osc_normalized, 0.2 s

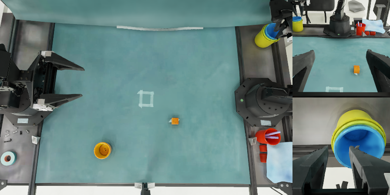R 263 -523 116, -1 0 -100, 100 -2 -1, 25. L -3 180 309, -1 -100 -4, -100 1 2, 66. Camera -146 3 788, 21 -1 -98, 1 -100 1

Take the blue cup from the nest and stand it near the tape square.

[-0.010, -0.026, -0.034, 0.000, -0.004, 0.010, 0.41, 0.000, 0.000, 0.000, 0.000, 0.000, 0.000, -0.97]
